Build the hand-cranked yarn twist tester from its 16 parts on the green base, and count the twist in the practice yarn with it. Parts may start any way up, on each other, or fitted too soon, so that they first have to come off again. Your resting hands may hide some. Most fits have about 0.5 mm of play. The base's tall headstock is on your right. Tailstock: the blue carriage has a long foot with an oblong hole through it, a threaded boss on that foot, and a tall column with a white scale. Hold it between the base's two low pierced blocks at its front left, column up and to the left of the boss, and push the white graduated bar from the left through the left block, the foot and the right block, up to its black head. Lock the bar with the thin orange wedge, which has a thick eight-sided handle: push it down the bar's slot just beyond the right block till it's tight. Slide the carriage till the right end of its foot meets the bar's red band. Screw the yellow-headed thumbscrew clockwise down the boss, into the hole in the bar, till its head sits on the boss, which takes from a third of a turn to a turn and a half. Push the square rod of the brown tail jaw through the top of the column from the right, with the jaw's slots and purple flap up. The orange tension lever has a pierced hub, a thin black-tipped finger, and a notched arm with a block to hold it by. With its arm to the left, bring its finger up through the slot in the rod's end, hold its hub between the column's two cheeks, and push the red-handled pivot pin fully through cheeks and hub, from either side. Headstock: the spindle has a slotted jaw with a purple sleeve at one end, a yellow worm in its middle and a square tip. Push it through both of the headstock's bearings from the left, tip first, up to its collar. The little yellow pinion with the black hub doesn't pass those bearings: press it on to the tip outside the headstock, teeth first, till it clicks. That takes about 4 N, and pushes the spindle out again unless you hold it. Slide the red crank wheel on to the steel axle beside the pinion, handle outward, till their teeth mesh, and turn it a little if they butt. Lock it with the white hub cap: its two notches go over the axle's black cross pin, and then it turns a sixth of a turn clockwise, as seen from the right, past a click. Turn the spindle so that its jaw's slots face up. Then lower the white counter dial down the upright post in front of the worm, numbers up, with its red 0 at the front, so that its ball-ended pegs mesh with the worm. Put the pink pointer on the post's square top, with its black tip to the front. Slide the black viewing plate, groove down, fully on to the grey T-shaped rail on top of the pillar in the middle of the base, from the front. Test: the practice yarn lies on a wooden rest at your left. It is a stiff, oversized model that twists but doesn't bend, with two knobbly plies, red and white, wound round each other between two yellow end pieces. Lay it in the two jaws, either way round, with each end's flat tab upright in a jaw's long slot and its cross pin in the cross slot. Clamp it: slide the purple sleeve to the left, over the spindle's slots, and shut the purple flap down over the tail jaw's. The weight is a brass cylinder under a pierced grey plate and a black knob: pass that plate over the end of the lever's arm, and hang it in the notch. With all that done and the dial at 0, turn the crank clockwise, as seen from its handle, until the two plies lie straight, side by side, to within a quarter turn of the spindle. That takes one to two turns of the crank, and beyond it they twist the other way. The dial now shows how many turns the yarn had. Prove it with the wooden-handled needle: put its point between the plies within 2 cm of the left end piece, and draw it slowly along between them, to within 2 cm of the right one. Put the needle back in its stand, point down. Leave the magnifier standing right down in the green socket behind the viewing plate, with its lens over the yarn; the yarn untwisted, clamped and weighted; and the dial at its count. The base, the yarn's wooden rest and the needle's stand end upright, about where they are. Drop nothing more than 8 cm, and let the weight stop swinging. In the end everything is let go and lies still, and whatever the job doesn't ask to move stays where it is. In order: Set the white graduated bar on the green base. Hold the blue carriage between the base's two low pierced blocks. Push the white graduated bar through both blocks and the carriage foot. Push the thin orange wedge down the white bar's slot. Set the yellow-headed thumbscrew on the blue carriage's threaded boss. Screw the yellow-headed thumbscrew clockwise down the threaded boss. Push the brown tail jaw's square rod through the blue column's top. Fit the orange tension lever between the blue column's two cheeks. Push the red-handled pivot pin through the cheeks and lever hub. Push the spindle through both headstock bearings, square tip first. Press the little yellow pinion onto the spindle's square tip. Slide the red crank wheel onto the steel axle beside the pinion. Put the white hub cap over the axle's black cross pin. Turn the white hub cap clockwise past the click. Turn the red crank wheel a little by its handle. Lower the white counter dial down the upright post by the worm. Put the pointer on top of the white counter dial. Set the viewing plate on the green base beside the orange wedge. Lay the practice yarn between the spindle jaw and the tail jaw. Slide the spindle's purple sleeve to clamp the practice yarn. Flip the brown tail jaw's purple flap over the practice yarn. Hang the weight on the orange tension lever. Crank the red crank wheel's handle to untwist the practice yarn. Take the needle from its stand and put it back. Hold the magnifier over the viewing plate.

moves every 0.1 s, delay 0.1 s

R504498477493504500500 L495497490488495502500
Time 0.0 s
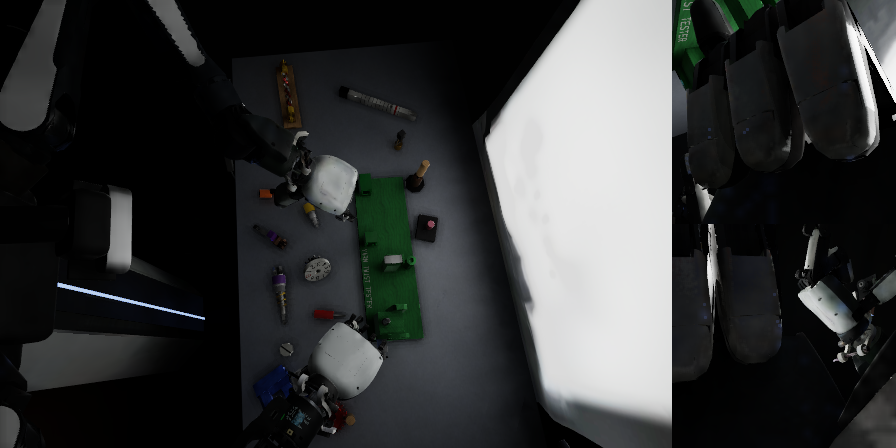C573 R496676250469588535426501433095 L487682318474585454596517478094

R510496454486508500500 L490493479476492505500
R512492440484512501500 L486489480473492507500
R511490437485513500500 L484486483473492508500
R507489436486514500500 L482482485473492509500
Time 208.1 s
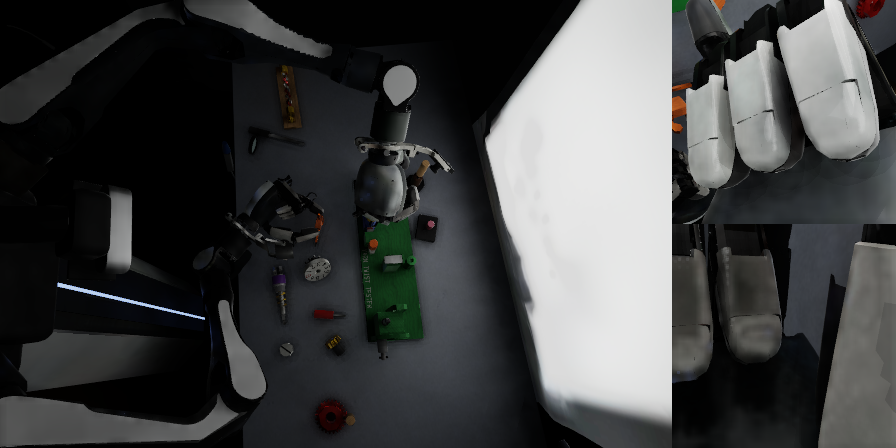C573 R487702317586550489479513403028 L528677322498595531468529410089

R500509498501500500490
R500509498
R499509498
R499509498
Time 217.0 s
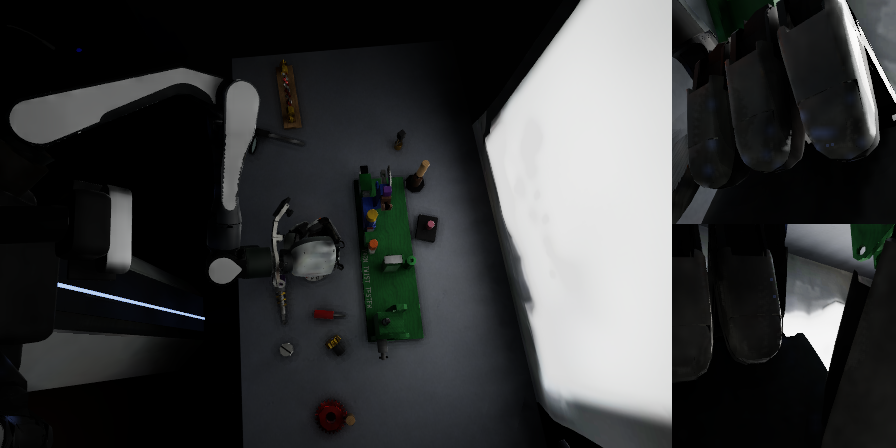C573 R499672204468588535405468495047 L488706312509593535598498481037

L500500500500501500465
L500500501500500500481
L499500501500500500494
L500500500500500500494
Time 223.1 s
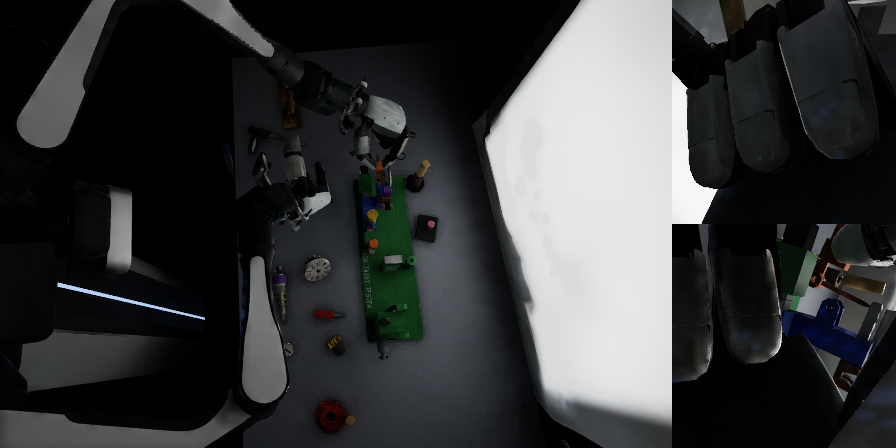C573 R482691351530497595457411511089 L522698348508536407600501509010

L499501496
L499502497
L499501497
L499501498
hold
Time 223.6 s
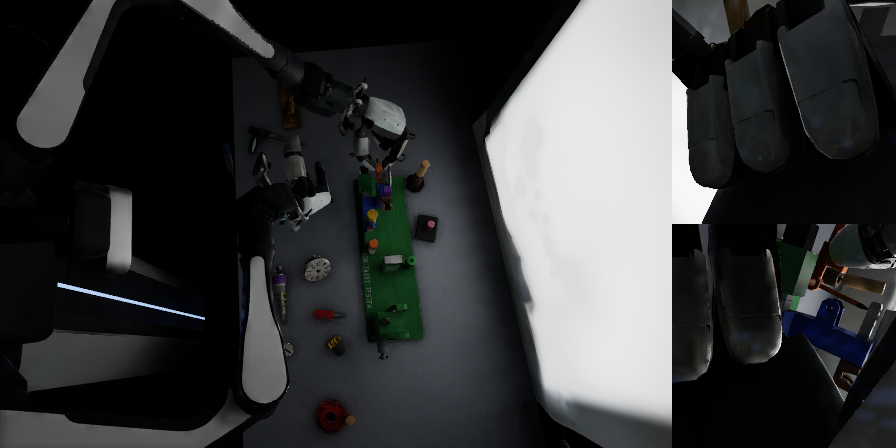C573 R482691351530497595457411511089 L522698347508536407600502509010

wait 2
L500501498
L500501496
L500501496
L500500498
hold
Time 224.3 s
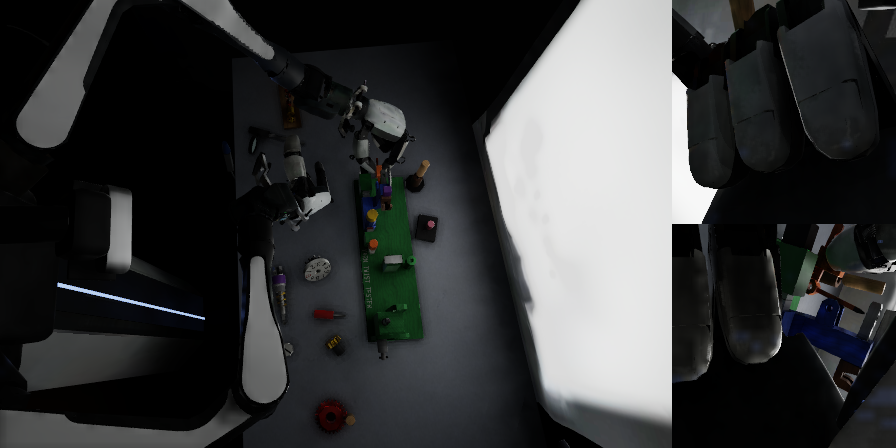C573 R482691351530497595457411511089 L522699346508536407600502509010

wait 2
L500498499499500499494
L500495499498500499494
L500494499497500500494
L500495499497500500494
L500495500495500499494
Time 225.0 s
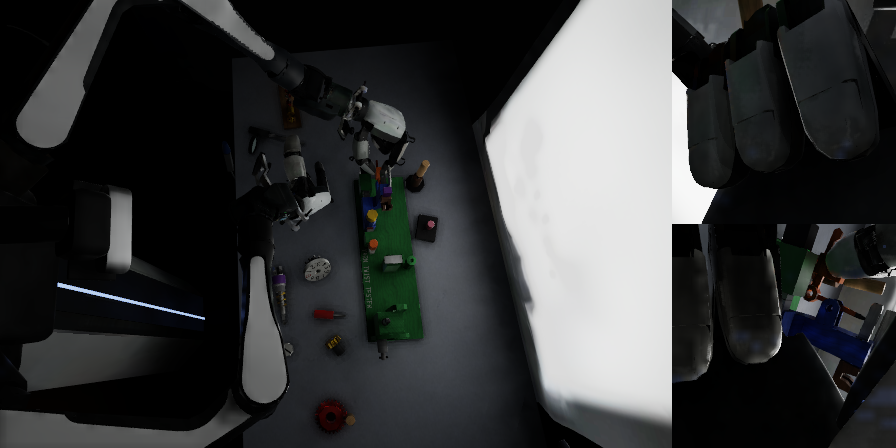C573 R482691351530497595457411511089 L521698344507533406600503509010

L501495500493499499494
L503494499492500498494
L502496499492500498494
L500499499493500499494
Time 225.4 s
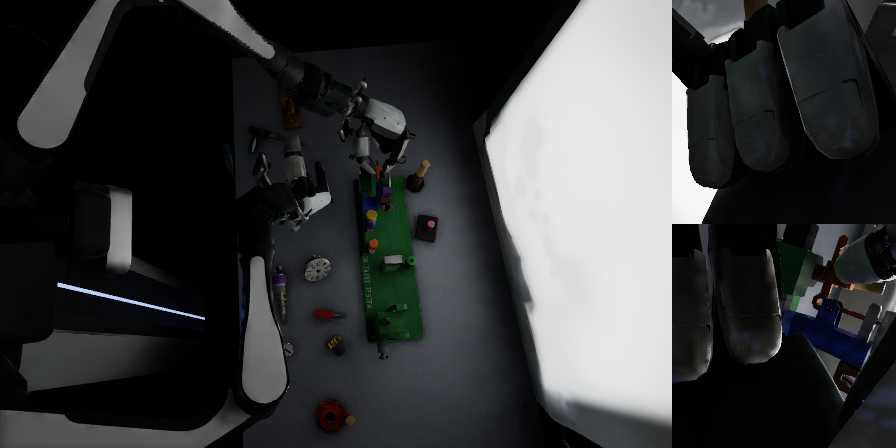C573 R482691351530497595457411511089 L522695344508523403600503509010

L500498500494500499494
L501496500494500499494
L501495501494500499494
L501497501497500499494
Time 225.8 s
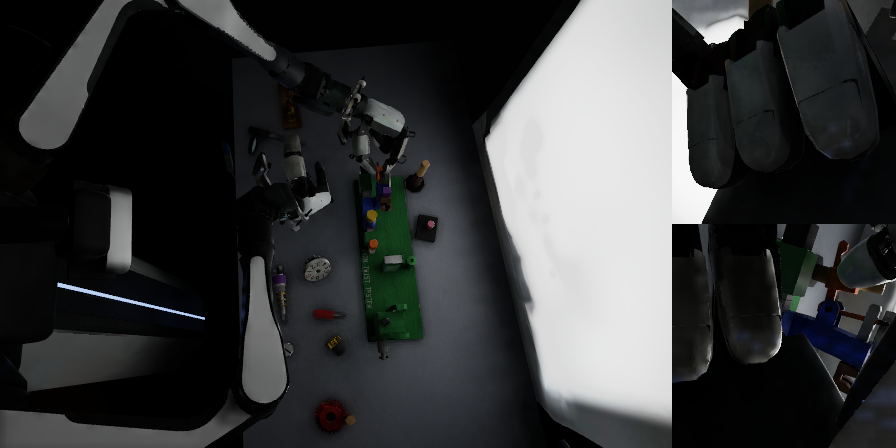C573 R482691351530497595457411511089 L522694343509513401600503509010

hold
hold
hold
L500499502
L501498503
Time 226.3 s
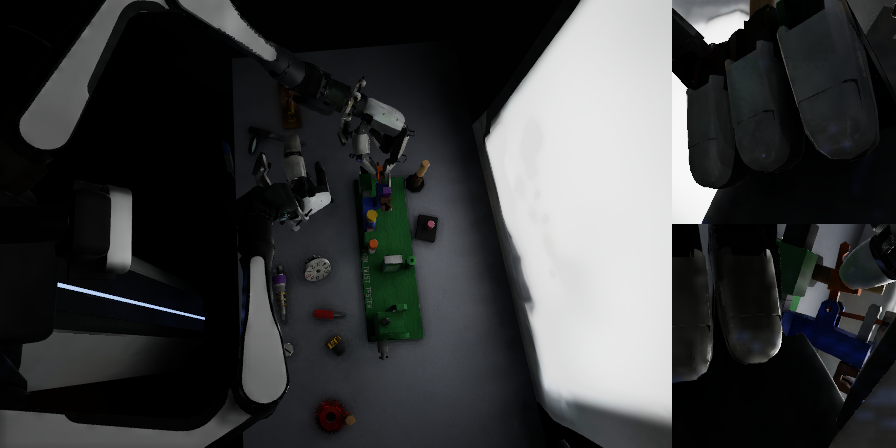C573 R482691351530497595457411511089 L522694343508511401600503509010

L501499503
L500499502
hold
hold
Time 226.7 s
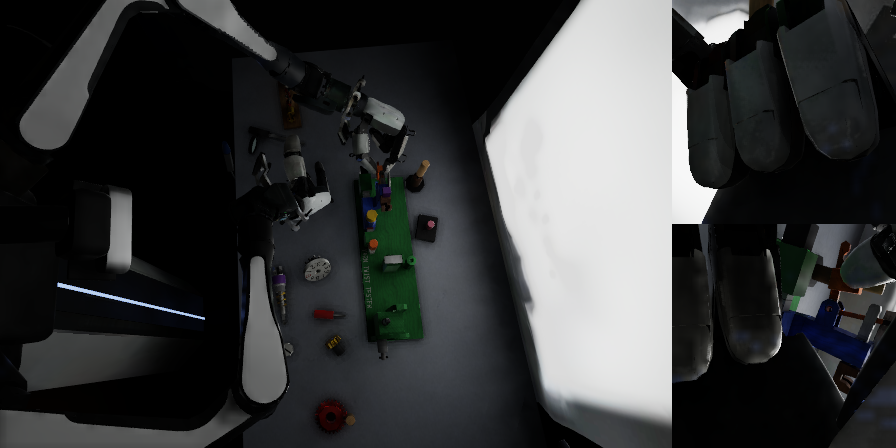C573 R482691351530497595457411511089 L522694343508511401600503509010

hold
L500498500503500499494
L500497501506500498494
L500497502504500499494
L500498501
hold
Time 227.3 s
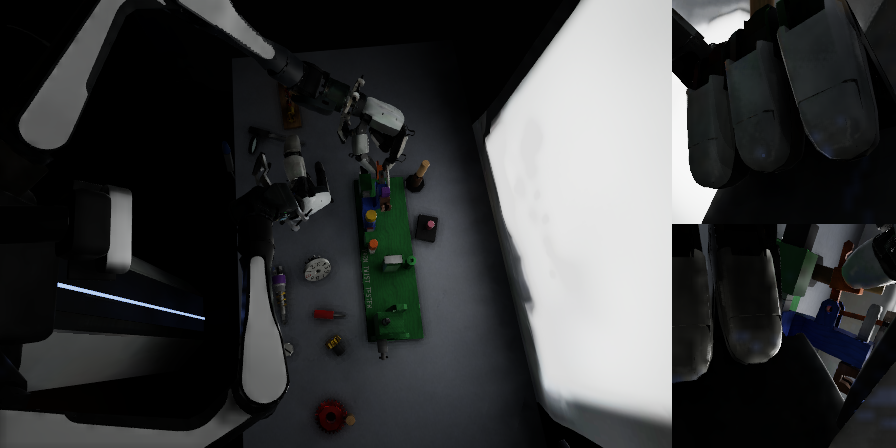C573 R482691351530497595457411511089 L521693343508515401600501508010

hold
L501498501
L501498501
hold
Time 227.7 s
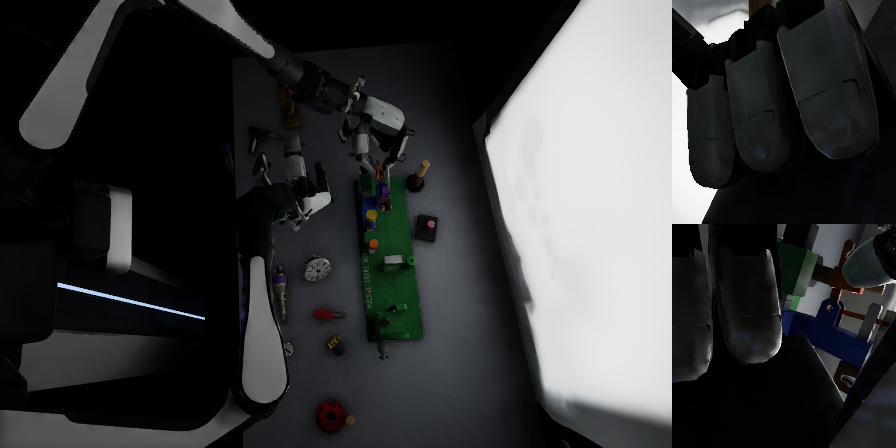C573 R482691351530497595457411511089 L522693343508516402600501508010

hold
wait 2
R501490481496490491460
R502480462491481482460
R509479452490480479460
